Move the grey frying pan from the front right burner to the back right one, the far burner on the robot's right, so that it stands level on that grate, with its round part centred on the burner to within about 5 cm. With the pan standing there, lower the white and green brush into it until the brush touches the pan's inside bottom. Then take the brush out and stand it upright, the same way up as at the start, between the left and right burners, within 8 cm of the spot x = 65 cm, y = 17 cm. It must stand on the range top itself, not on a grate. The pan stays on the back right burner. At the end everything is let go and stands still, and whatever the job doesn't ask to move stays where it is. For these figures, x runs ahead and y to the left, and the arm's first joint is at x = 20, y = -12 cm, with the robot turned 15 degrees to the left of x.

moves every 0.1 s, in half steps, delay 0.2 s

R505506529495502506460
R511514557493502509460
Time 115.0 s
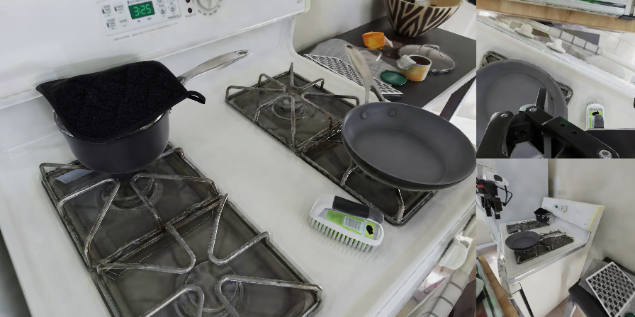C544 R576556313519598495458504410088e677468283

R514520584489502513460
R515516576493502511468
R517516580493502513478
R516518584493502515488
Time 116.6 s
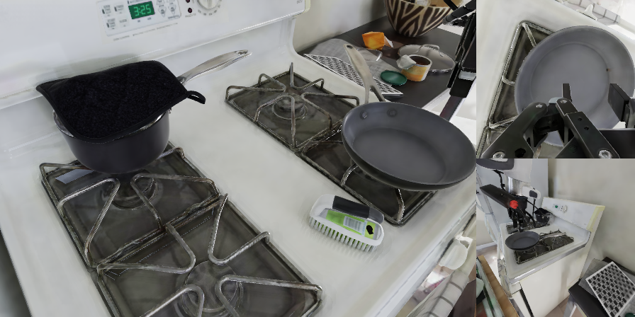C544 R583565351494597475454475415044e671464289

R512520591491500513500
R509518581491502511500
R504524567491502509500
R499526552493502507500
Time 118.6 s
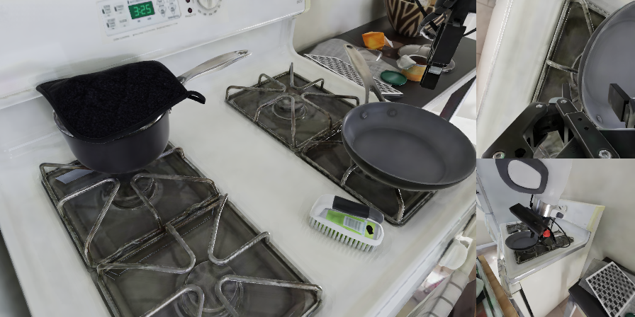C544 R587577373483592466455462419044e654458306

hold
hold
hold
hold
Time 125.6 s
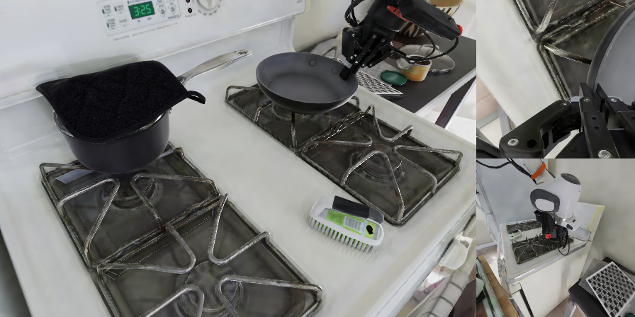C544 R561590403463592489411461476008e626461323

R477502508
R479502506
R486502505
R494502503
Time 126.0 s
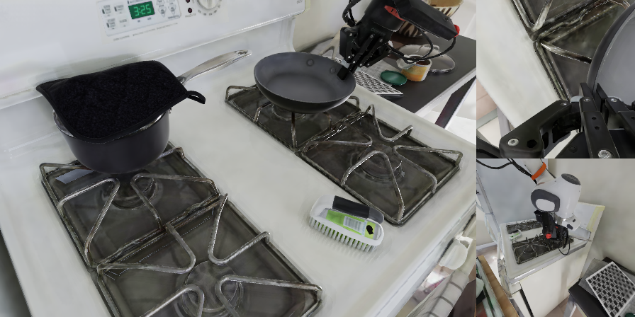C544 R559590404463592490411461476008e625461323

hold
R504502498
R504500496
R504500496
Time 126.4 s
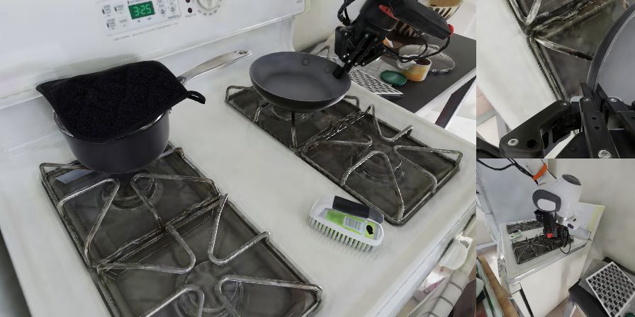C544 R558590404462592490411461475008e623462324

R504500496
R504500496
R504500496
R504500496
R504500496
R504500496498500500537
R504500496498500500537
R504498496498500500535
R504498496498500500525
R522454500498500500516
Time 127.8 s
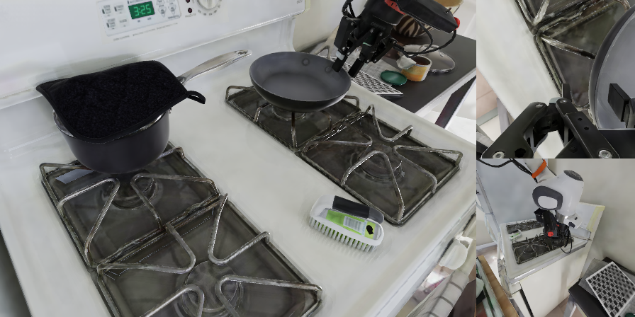C544 R561586405464593489411463474044e627461322

R490454393509472493500
R482482386509472491500
R486494410509478493500
R484496416509478491500
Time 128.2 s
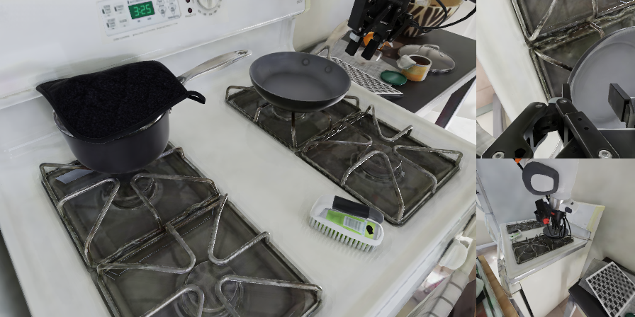C544 R561574395469594488414466461044e639458314

R483496418511478491500
R480494410513476491500
R483494426513480493500
R481492424513480493500
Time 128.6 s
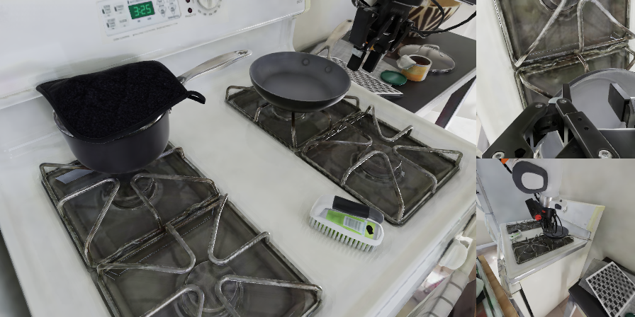C544 R559575382475596486419472449044e644457310

R481492422513478493500
R480492414515474493500
R483492428513480495500
R483492424513478493500
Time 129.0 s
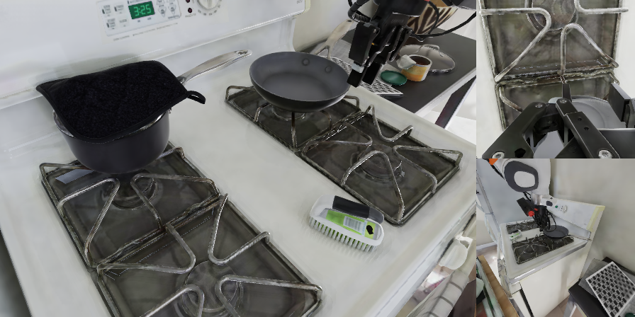C544 R555575370481597488425478438044e647457306

R483492422513476493500
R480494412513474491500
R485494426511480493500
R487492424511478493500
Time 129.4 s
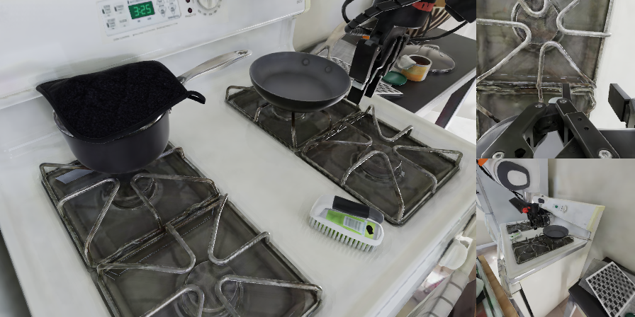C544 R552575358486599490433483428044e649457304

R487492422511476491500
R484492414513474489500
R487492428511480491500
R485494426511478491500
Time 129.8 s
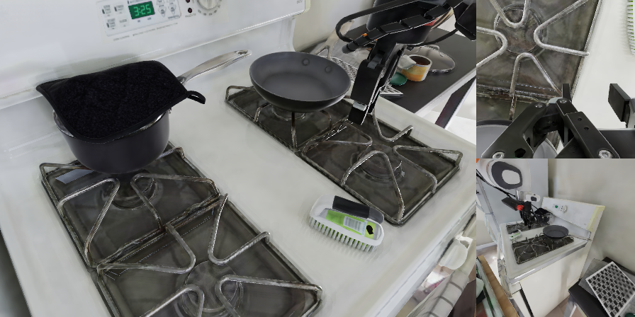C544 R549575346492599492442489419044e650457302

R485496424511476491500
R483496418513474491500
R484494430511480493500
R484496438509488495500
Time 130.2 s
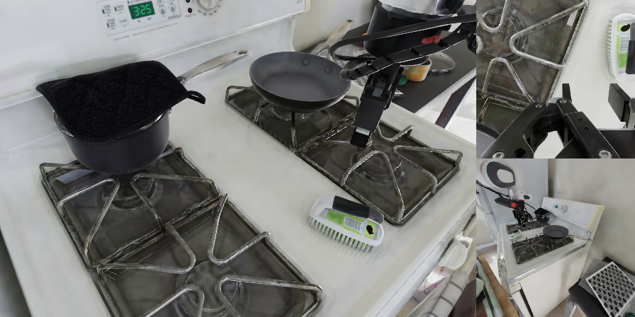C544 R546575334497600496453495412044e650457300

R484498450506494497500
R486500457504498498500
R485502462
R487504467
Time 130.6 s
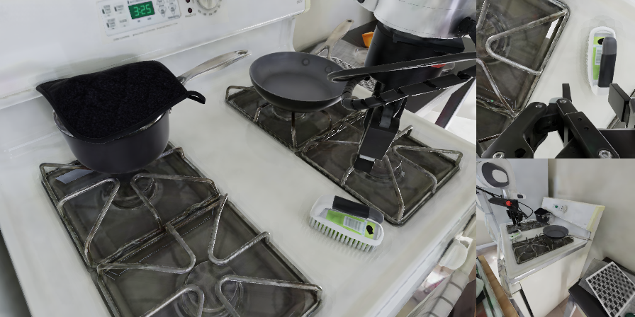C544 R545576324500600498460498409044e649457299

R487504471
R486504473
R486504475
R484504474
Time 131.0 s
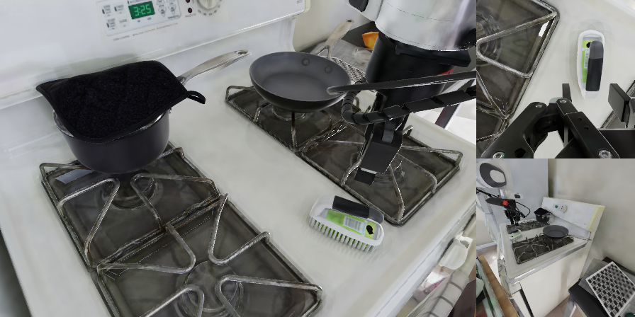C544 R544576320500600499460499408044e649457299

R484504474502500500500
R484502476
R484502482
R485500489
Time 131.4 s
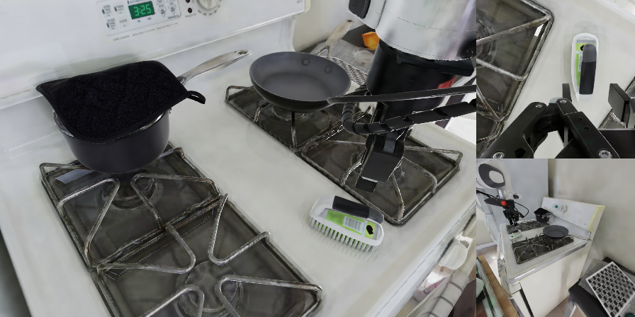C544 R544577318501600500461500408044e649457299

R485500491
R485498493
R485498493
R485498493
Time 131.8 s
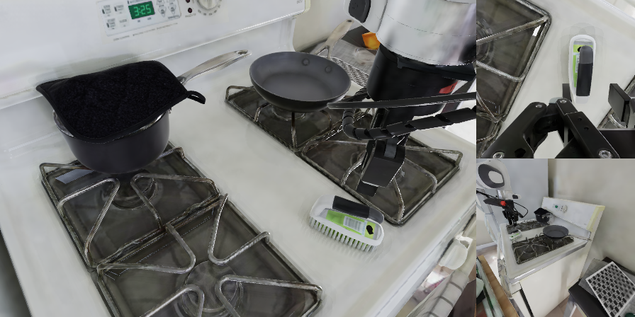C544 R544577317501600500461500408044e648457299

R488500495
R492502499
R496502502
hold
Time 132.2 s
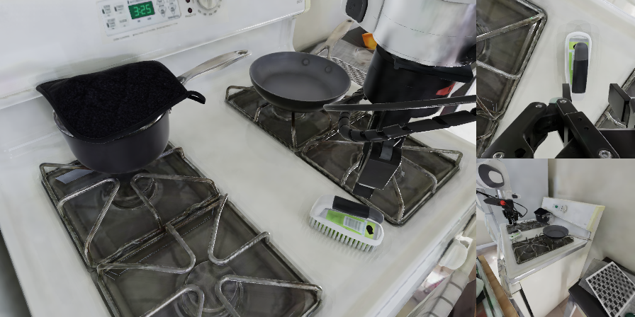C544 R542577315501600500460500408044e648457299

hold
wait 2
R502526502
R502550502
R506566503
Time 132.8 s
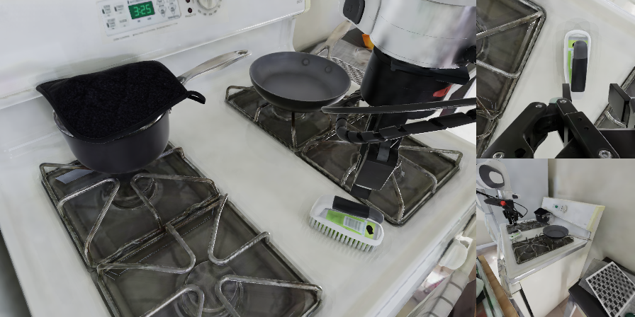C544 R541577315500600500460500408044e646457299

R508556501
R508550501500502500500
R506542503
R508538503
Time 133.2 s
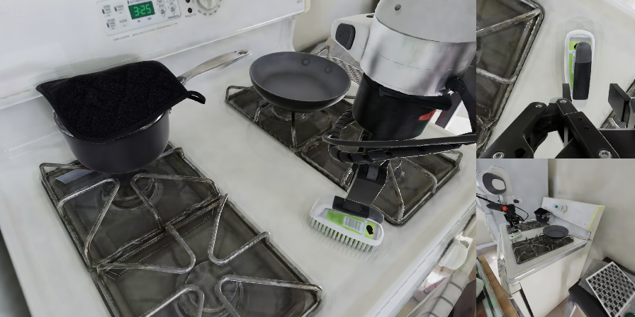C544 R541584316500600500460500408044e642457300

R510534503
R510530503
R510526503
R508524503
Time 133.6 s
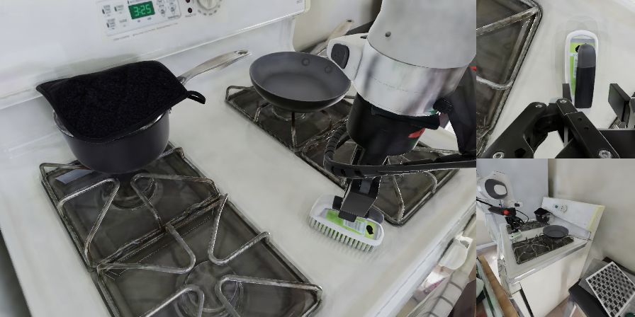C544 R541589316500600499459499409044e638457301

R510524503
R510524503
R510518503
R510512503
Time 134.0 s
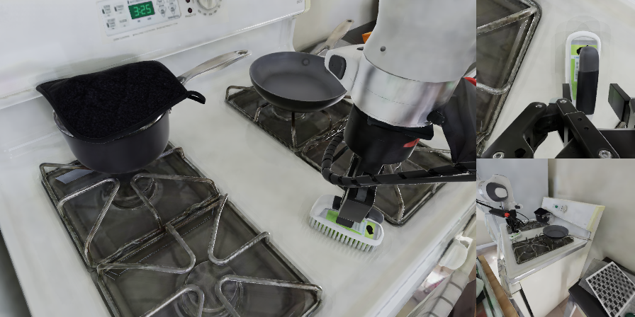C544 R541592316500600499459499409044e636457302

R508506503
R508504503
R508502505
R508502505
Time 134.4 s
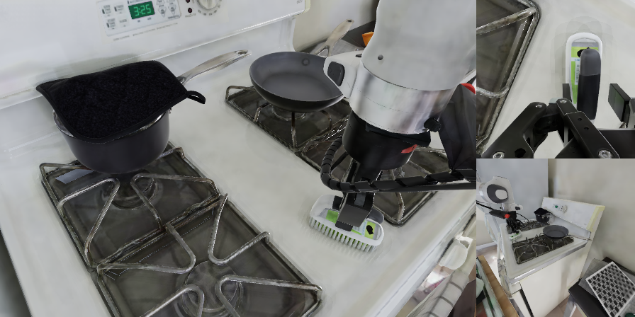C544 R541594315500600499459499409044e634457302

R506500505
R504498504
R502496502
R500496500
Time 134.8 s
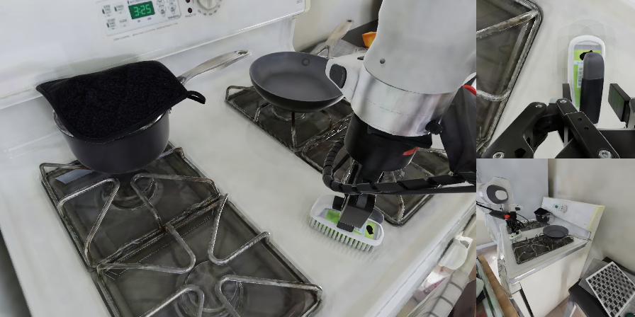C544 R542595316500600500459500409044e634457302

R500496500
R500496500
hold
hold
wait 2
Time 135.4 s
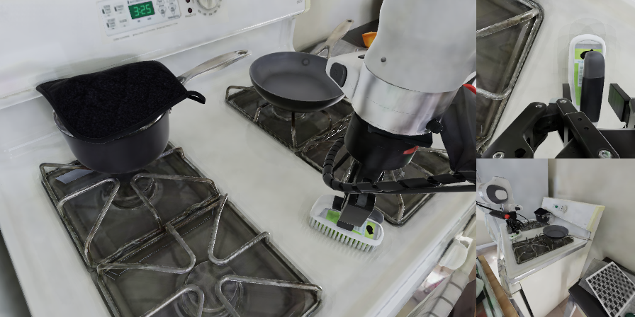C544 R542594316500600500459500409044e635457302

hold
R502500500500502498460
R502502500500502498460
R502500500500500498460
R502500500500500498468
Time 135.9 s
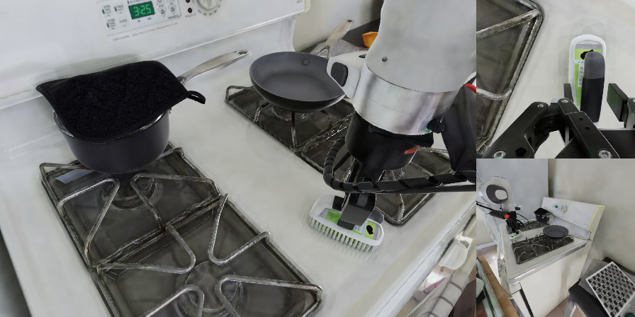C544 R542594316500600500459500409037e635457302

R500500498500500498478
R500498498500500498479
R498456520500500498479
R496414540500500498479
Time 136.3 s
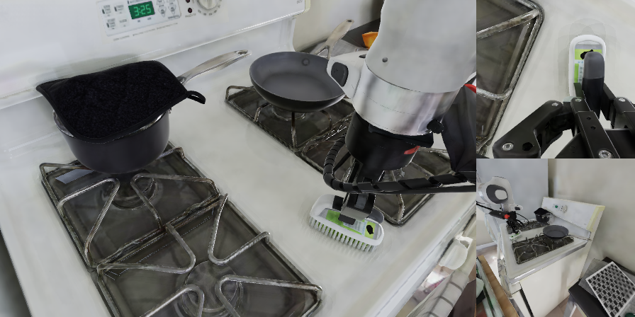C544 R542594316500600500459500409021e636457302

R492378566
R488358581
R489370601
R488388613
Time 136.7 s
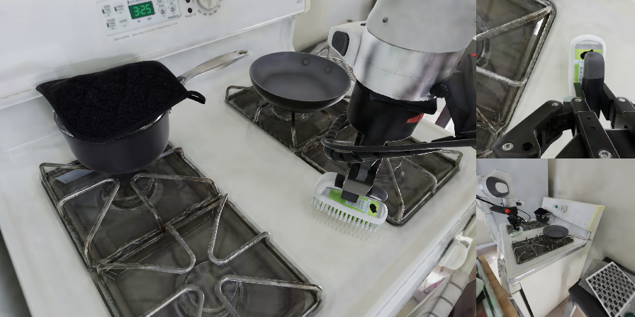C544 R542584322501600501457502410021e640457301

R486426613496494502490
R482456607496494500490
R481476599496494498490
R481490571496494498490
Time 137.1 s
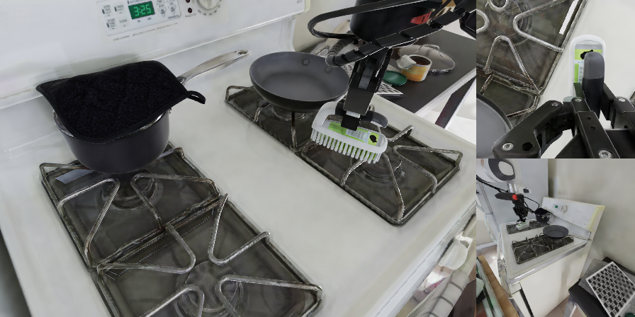C544 R541568338499600502457501410021e647457300

R477500572496494498490
R475504578496494498490
R475504592496494498490
R477506578496494496490
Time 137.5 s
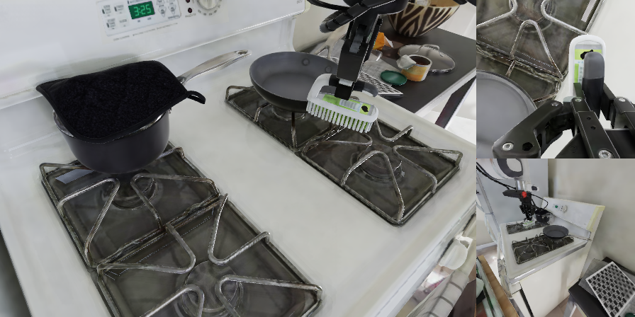C544 R541565350499600501456501410021e644457302

R476506582498494496490
R474506584498494496490
R473506594498494498490
R477506578496494498490
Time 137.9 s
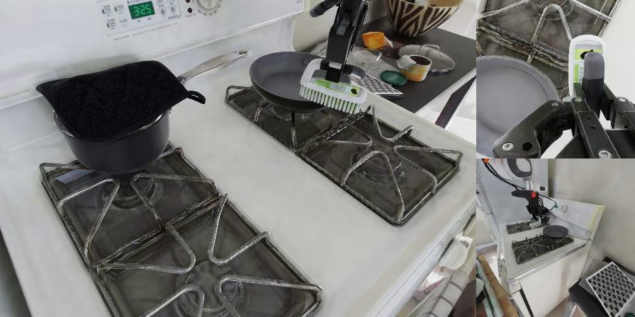C544 R540565362499600501456501410021e639457306

R478508582496494498490
R476508586496494498490
R473510596496494498490
R475510578496494498490
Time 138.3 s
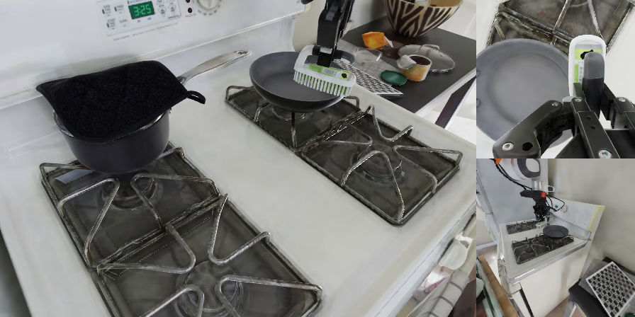C544 R539565373499600502456501410021e633457310

R473524578496494500490
R471536578496494500490
R470544584494494499490
R470538568494496501490
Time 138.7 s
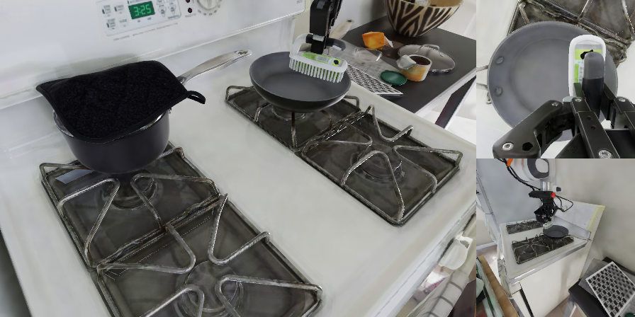C544 R538566385501600502457502410021e627459314

R469552551496496504490
R469560535496496504490
R470564525498496504490
R472562522498496504490
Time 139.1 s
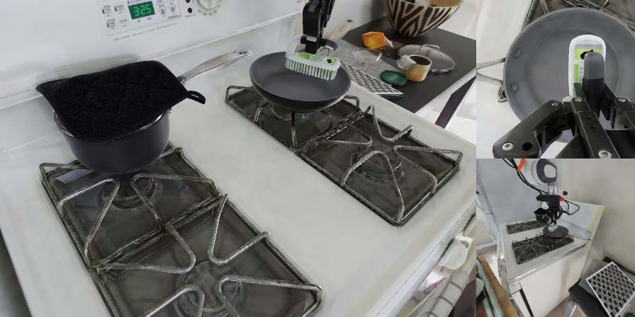C544 R538571394502600501457502410021e621461319

R472554522497496506490
R474546520497496506490
R476536518497496506490
R477532514497496506490
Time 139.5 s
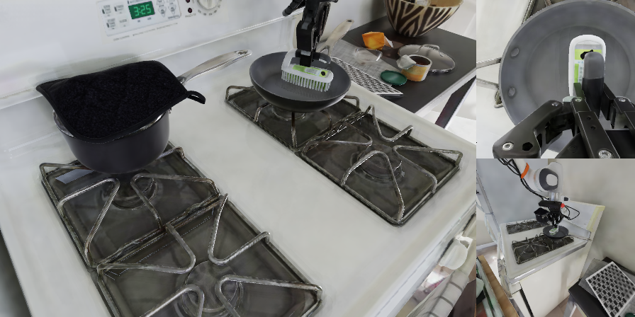C544 R537578396503600501457502410021e617463322

R477530512497496506490
R477530512497496506490
R479532510497496506490
R479528510499496506490
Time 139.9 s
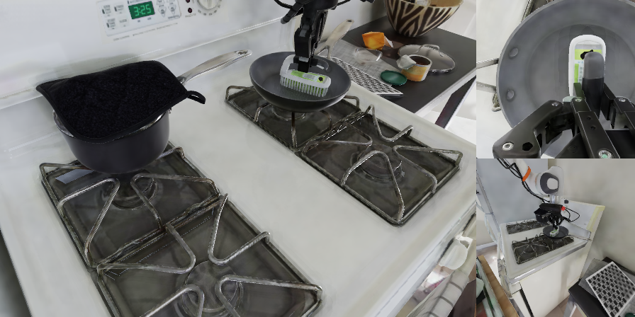C544 R537581396503600501457502410021e615464323

R479524510499496506490
R481518508499496506490
R481516506497496506490
R483514506497496506490
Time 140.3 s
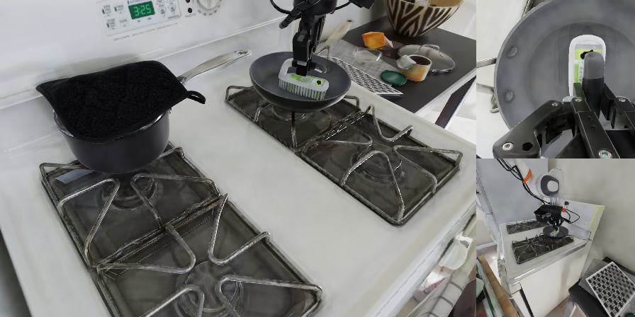C544 R536583397502600501457502410021e614464324

R483514506497496506490
R485514507
R489512505
R492512503
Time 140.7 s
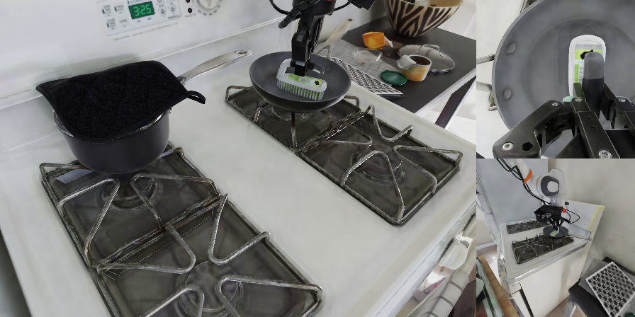C544 R536584397501600500458500409021e614464324

R492512501
R494512501
R496512500
R498512500
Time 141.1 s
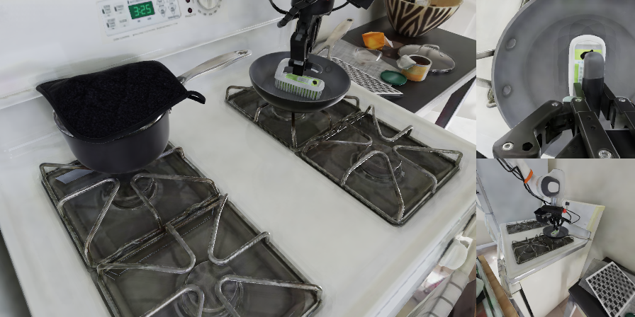C544 R535584398499600500459500409021e613465324

R498512500
R498512500
R498512500
R498512500
R498512498
R498512498
R498512498
R501464484
R503418468
R496388431
R495364397
R502386410
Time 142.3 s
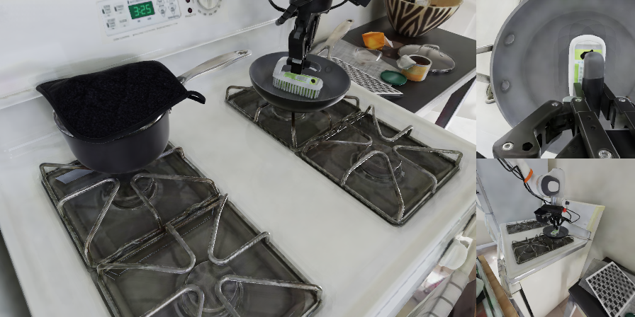C544 R533581397499600500460499408021e614464323

R506418410
R510450413503504494490
R509468406503504492490
R512474419505504492490
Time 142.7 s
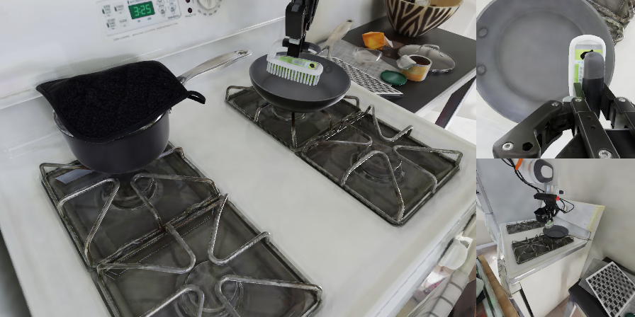C544 R528568385497600498460497408021e620461318

R508478416505504494490
R508480414505504494490
R504482408504504496490
R507480424506504497490
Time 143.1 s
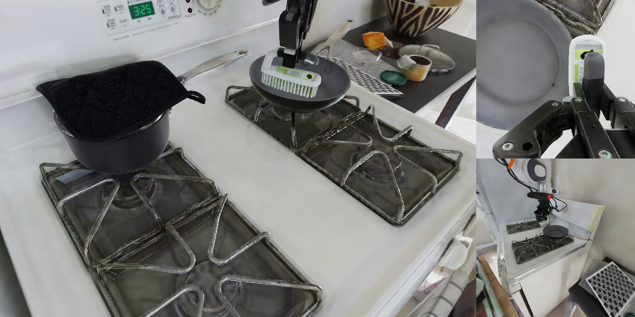C544 R525567373498600498460497408021e622460315

R505494426506504497490
R500506430506504497490
R495518425506504499490
R498514440508504499490
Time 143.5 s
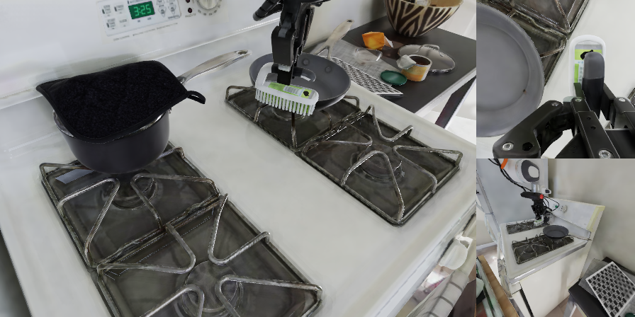C544 R521568360499600497460497408021e622459312

R497530449508504499490
R494546457506504499490
R492562461506504499490
R495552469506502499490
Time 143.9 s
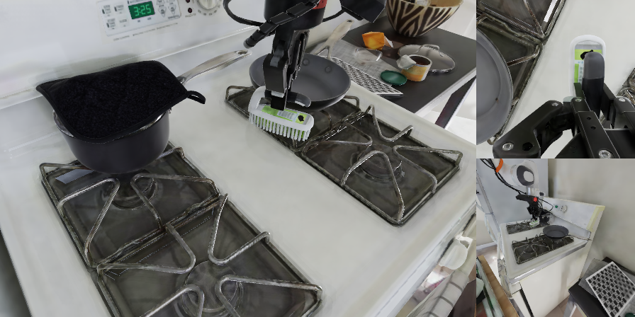C544 R518573350499600497460497408021e621460311

R494552475506502499490
R496546482506502499490
R497542486506504499490
R499536488506504499490
